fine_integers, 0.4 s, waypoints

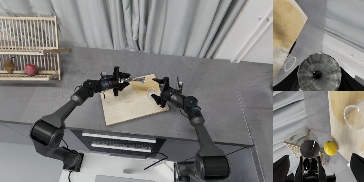R 352 -107 172, 61 68 -40, -53 -2 -85, 87. L 391 41 174, 58 -73 -36, 49 -4 87, 44. Camera -126 -37 883, 53 3 -85, 9 -100 2
35221,-10653,17163,-16886,10570,-2148,8665,39062,4074,17426,16839,9657,2036,4374

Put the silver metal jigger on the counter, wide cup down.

33937,-9033,20327,-16468,9614,-1507,8566,37976,3199,17974,16590,9416,1455,3795
